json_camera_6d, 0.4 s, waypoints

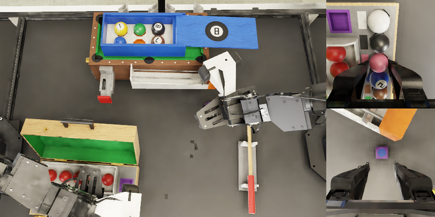R 133 -1 767, -16 -2 99, 90 -41 14, 39. L -153 226 691, 6 34 94, -7 94 -33, 28. Camera 782, -1 -33 -95
{"right": {"position": [0.133, -0.001, 0.767], "rotation": [-0.406, -0.910, -0.085, 0.899, -0.414, 0.140], "gripper": 0.039}, "left": {"position": [-0.153, 0.226, 0.691], "rotation": [0.995, 0.049, -0.083, -0.074, 0.940, -0.334], "gripper": 0.028}}

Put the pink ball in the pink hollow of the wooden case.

{"right": {"position": [0.131, -0.004, 0.767], "rotation": [-0.416, -0.904, -0.097, 0.894, -0.426, 0.137], "gripper": 0.040}, "left": {"position": [-0.157, 0.229, 0.696], "rotation": [0.996, 0.054, -0.070, -0.074, 0.942, -0.328], "gripper": 0.000}}
